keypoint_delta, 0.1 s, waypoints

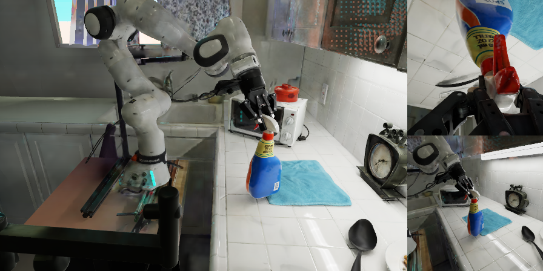R 194 274 732, 33 85 -40, 82 -6 56, 33. Camera 741, 0 39 92, 100 0 0

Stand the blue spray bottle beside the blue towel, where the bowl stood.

R484499438538498524480503493
